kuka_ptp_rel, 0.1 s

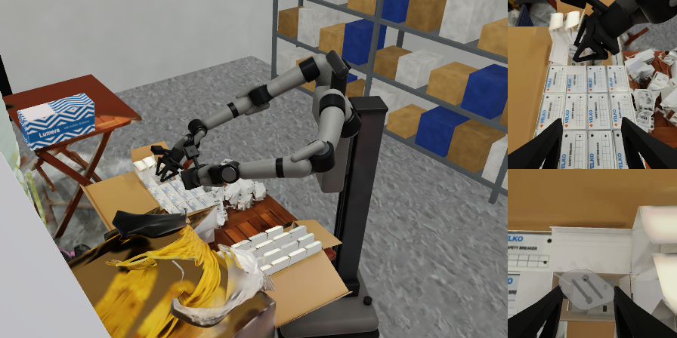R joints -62 -8 -49 -23 52 26 -8, 681 7 241, 63 34 -70, 47 -88 0, 44. L joints -55 62 -51 -89 55 8 -47, 552 193 363, 41 -77 -50, -89 -47 -1, 49. Camera 453 1586 1339, -8 -82 -56, -100 9 0

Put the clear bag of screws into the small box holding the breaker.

R: PTP_REL {A1 -0.06, A2 -0.15, A3 -0.24, A4 0.11, A5 0.07, A6 0.25, A7 0.00}
R: GRIP(56.2)
L: GRIP(49.6)
